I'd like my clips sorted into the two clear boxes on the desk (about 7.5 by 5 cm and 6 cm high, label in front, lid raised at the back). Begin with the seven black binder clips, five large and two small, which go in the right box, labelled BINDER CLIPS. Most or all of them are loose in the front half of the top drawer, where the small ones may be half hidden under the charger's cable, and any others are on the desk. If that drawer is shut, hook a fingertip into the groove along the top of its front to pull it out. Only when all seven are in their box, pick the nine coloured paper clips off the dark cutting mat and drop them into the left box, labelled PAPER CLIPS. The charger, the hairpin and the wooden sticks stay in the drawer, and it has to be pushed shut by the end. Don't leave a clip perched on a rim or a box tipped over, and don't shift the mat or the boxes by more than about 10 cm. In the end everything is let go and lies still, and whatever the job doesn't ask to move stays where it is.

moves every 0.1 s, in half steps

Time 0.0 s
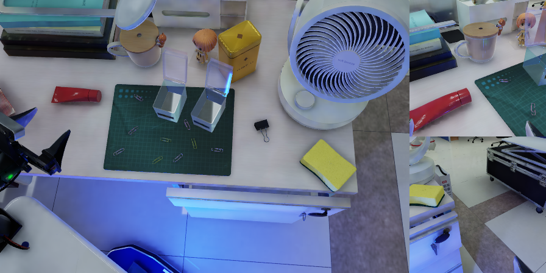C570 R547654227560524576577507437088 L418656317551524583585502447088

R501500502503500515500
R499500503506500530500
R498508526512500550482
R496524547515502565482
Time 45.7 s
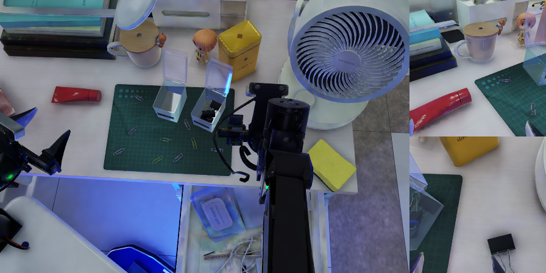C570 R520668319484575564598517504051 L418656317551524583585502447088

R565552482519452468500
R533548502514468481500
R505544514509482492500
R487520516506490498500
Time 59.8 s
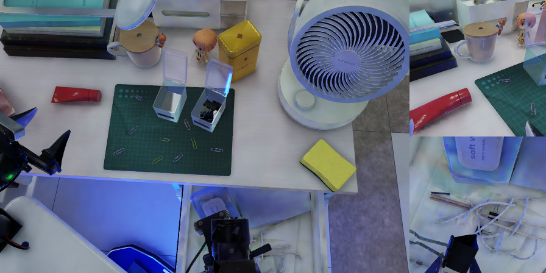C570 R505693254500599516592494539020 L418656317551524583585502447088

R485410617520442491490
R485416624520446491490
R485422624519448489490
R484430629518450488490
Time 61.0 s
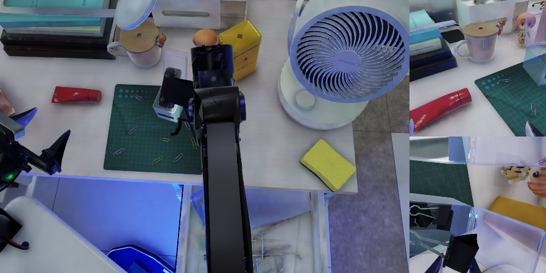C570 R500660331498585553524449583019 L418656317551524583585502447088

R490510521514468485490
R491502508512480492490
R492472513512490499490
R493462512511496502490
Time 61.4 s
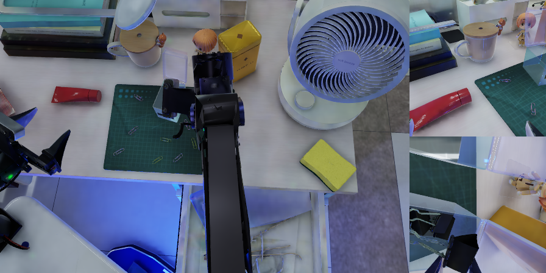C570 R500665332498584554512447584019 L418656317551524583585502447088

R493466507508496502490
R493470507507496503490
R495472506507498503490
R492478503505498504490
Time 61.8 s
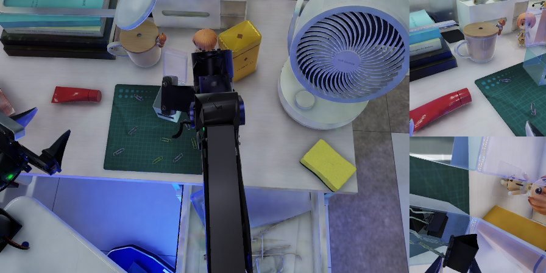C570 R499662333497583556512445583019 L418656317551524583585502447088

R494488502
R498498501
hold
hold
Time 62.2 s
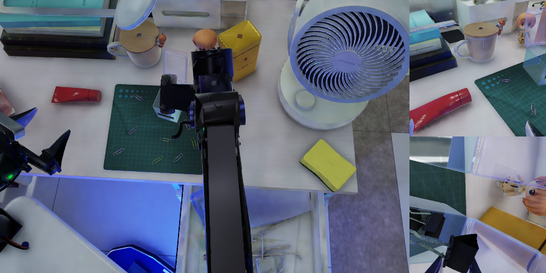C570 R499661333496582556512444582019 L418656317551524583585502447088

hold
R500518500
R499534503
R499540503
R501536504
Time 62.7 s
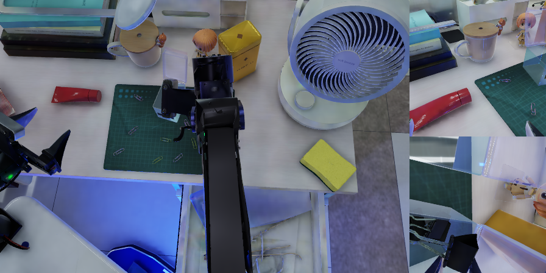C570 R499666333496582556512444582019 L418656317551524583585502447088

R501526502
R501512502
R501506502
R501506502
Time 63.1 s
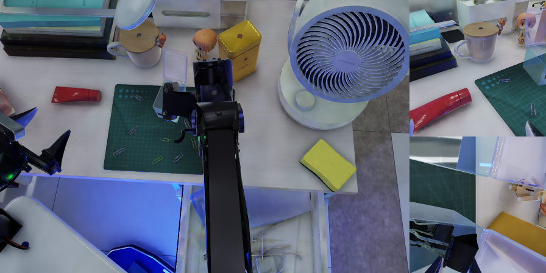C570 R499668333496582557512444582019 L418656317551524583585502447088

R500506500
R500504500
R501504502
R500504500
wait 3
R507504493
R517506486
